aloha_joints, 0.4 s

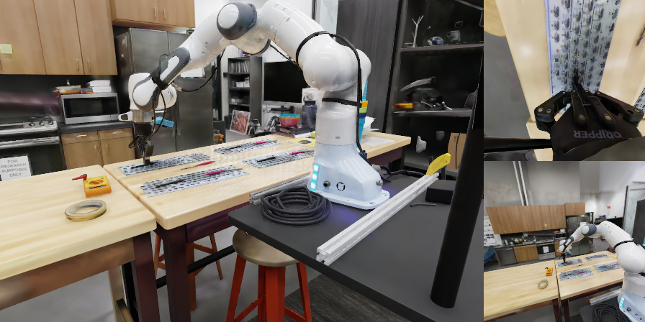R joints 7 54 18 -81 -18 133 -54, 671 263 21, 0 2 -100, -99 10 0, 10. Camera -413 720 358, 71 -64 -29, -67 -74 -1
[0.118, 0.942, 0.319, -1.419, -0.319, 2.329, -0.941, 0.11]

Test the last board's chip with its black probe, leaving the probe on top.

[0.118, 0.936, 0.320, -1.425, -0.319, 2.331, -0.940, 0.30]
